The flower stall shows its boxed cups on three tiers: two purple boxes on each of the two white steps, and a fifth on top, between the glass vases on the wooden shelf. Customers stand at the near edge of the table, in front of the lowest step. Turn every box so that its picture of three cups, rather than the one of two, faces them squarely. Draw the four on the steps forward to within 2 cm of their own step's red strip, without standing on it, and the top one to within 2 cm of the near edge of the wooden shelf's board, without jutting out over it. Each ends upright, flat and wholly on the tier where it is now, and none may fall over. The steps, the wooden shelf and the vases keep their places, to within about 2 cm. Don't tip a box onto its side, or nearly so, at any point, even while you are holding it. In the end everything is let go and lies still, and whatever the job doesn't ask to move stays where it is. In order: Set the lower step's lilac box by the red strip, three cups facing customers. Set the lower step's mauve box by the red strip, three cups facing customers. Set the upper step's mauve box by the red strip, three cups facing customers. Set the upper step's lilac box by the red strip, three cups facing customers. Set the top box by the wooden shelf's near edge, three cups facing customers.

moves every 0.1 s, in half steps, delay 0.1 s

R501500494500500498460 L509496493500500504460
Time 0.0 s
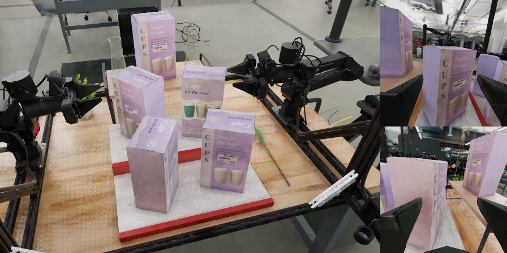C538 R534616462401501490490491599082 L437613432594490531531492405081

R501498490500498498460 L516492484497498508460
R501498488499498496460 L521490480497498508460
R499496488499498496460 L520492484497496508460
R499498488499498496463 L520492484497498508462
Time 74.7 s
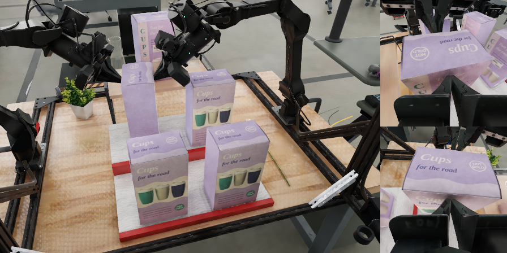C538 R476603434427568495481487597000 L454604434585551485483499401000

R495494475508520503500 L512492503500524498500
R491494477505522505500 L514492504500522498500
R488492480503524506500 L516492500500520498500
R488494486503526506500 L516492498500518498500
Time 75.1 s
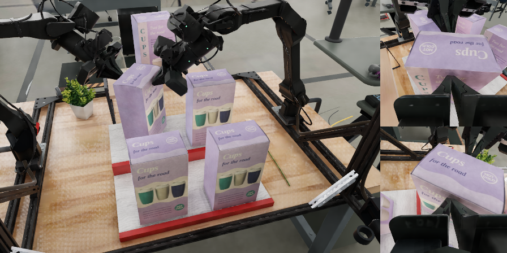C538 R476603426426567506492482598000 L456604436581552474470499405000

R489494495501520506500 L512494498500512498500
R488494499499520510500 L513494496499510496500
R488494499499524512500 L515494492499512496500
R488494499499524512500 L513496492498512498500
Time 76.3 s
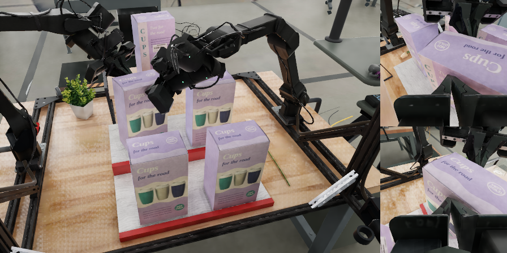C538 R472604416419552528528492596000 L462605436578551464458499409000

R492494513496518514500 L505494489499506496500
R491494511496520518500 L508496487498506498500
R491496511496522520500 L508496487498508498500
R492494513496516514500 L505494489498506498500
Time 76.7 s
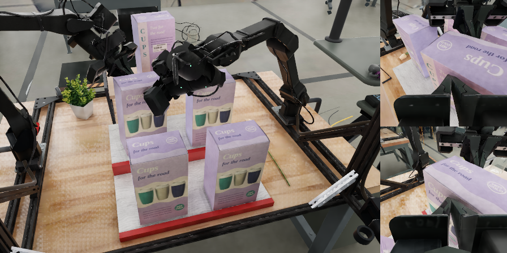C538 R472604415418545535538499592000 L463605436577551462456499410000

R494494515496516514500 L506494487498506498500
R493494511494518519500 L506496487496506498500
R493496511496520520500 L508496487498508498500
R490496513493522521500 L508496487498508498500
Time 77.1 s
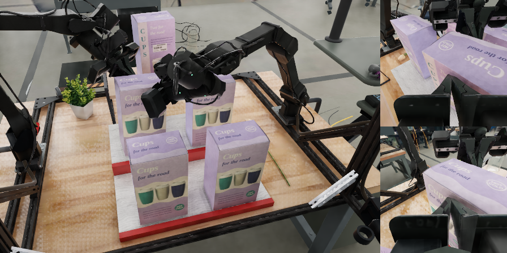C538 R471604414416537540546507589000 L464605435577550460455499411000

R491494511493522525500 L508496485498506498500
R492494513495518522500 L506496487498506498500
R494496515499510510500 L501494488496506498500
R496494518500506502500 L501494490
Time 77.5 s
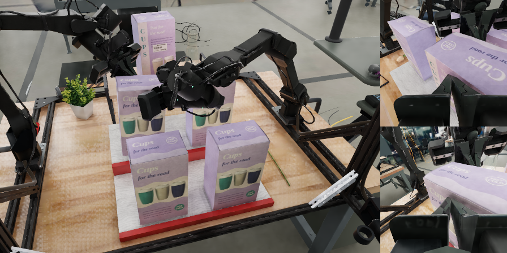C538 R470604413416529546551517584000 L465605435576550459453499412000

R498496518 L501494490
R498494518 L501494488
R496496518 L501496490
R496494518 L499496490
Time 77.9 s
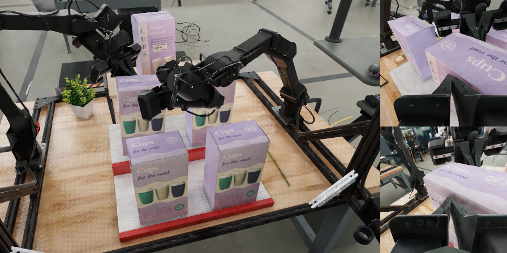C538 R470604413416530546552516584000 L465605435576550459453499412000

R496494518 L499494490
R496494518 L501494488
R496494518 L501494488
R498494518 L501494488
R496494518502506502500 L499496490
R496496520 L499496490
R496494518 L499496490
R498494518 L501494490
R496494520 L501494488
R496498518 L501498488
R496504516 L501502490
R496506516 L501504490
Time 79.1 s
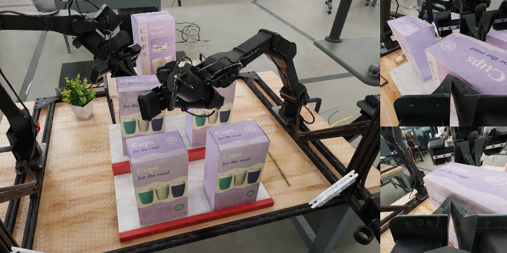C538 R470605413416529546552517584000 L465606435576550459453499412000

R496506518 L501504490
R490508517 L496506487
R484508514 L490506487
R488502515 L492502487
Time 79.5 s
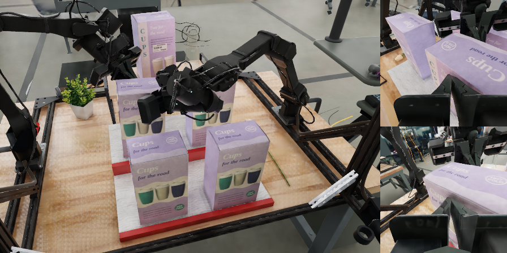C538 R469607412416529546552518584000 L464608434576550459453499412000

R488502513502502498500 L493502491498502500500
R487506508 L491504493500500502500
R489502511 L493502491
R495502507500502500500 L497502496
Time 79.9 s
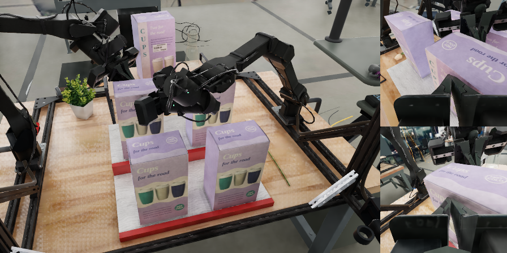C538 R467608412416529545551517584000 L462608434576550459453499412000

R498504502500500500500 L498500500500500500500
R500504502500500500500 L500500502
R500504500500498498500 L500502502
R500504502 L500500500502500500500
